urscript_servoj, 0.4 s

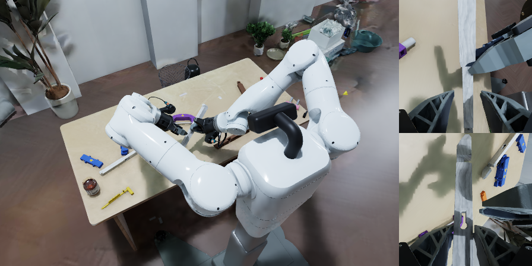R joints 18 -68 -47 -118 8 39 1, 435 45 150, 61 46 -65, 23 68 70, 22. L joints 162 63 -118 -68 -96 2 -65, 439 95 145, -22 -67 -70, -91 -11 39, 30. Camera -277 364 1099, 56 -27 -78, -43 -90 0
servoj([0.3220, -1.1788, -0.8195, -2.0551, 0.1464, 0.6792, 0.0234]) # right
rq_move(184) # right
servoj([2.8341, 1.0919, -2.0546, -1.1947, -1.6749, 0.0307, -1.1279]) # left
rq_move(156) # left

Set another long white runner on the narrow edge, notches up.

rq_move(255) # right
servoj([2.8442, 1.1205, -2.0337, -1.2095, -1.7038, 0.0088, -1.0970]) # left
rq_move(159) # left
